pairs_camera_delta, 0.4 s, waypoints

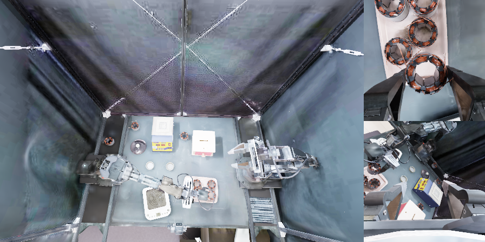R 226 171 731, -90 18 40, -32 -89 -33, 64. L 60 423 966, 36 40 84, -11 92 -39, 58. Camera 1151, 1 -44 -90

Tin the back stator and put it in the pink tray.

R: position x=+0 y=+0 z=+0 rotation rx=+0.1 ry=+0.0 rz=+0.0 grip=+1 | L: position x=-5 y=+3 z=+8 rotation rx=-3.1 ry=-4.6 rz=-9.9 grip=-14
